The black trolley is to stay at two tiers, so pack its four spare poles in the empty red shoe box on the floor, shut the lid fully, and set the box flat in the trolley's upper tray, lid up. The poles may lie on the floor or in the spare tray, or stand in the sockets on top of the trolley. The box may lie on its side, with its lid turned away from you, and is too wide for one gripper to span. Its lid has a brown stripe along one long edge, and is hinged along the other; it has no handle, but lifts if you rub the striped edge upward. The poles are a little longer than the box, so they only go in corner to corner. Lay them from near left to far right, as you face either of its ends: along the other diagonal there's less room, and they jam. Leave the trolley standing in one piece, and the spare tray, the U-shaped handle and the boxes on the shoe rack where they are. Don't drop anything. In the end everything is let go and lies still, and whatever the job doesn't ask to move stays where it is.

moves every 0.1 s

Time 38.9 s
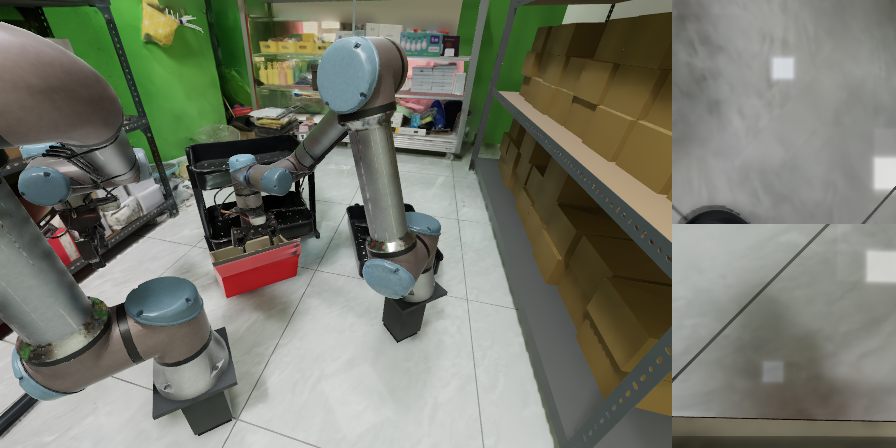C531 R435650452504600493411500453087 L339626413501600500544499410087

R502492496
R500486500
R499482502
R497479504
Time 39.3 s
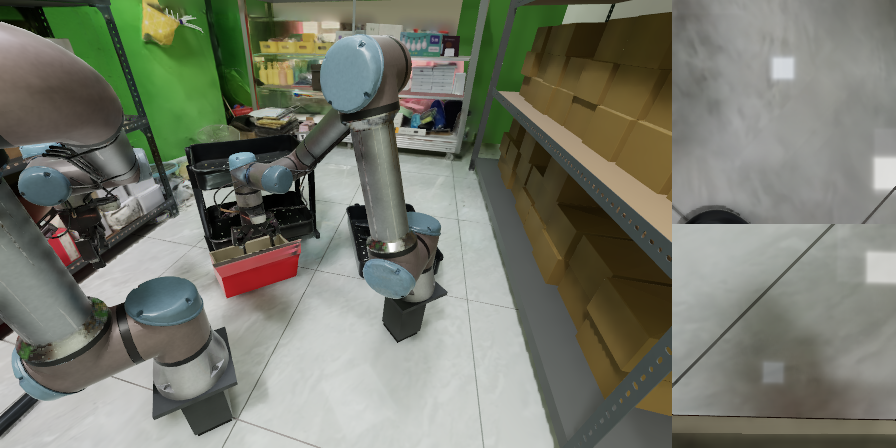C531 R435648451504600493411500453087 L339626413501600500544499410087

R497477505
R498482505
R498487503
R499492502
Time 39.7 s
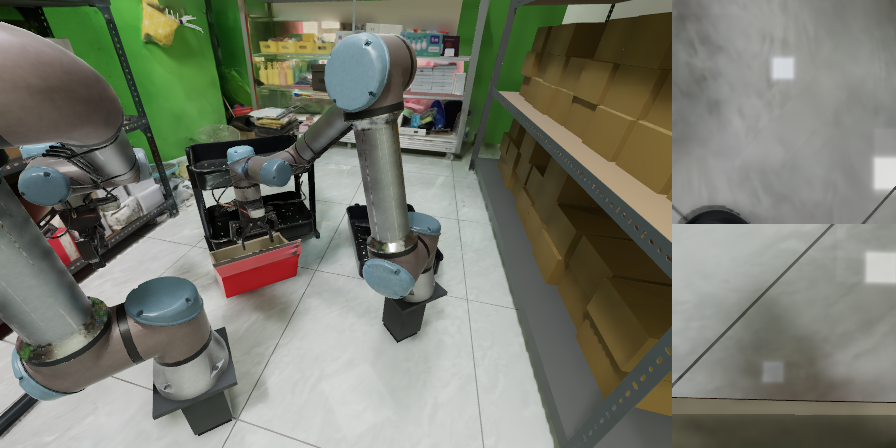C531 R434644452504600493411500453087 L339626413501600500544499410087

R499495501
R500497501
R500498500
hold
